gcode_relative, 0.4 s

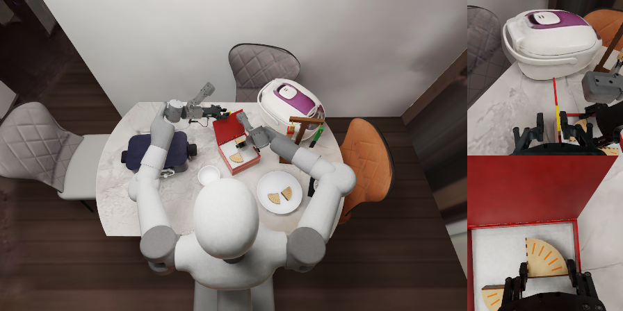R 561 -53 102, 41 23 -88, 48 -88 0, 54. L 642 40 258, 37 -80 -47, -87 -47 13, 23. Camera -95 -10 1202, 47 1 -88, 0 -100 -1

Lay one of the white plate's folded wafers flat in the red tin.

T1 G91 G1 X0.1 Y-0.1 Z-12.5 A0.0 B0.0 C0.0 S66.9
T2 G91 G1 X0.0 Y0.0 Z0.0 A0.0 B0.0 C0.0 S22.4
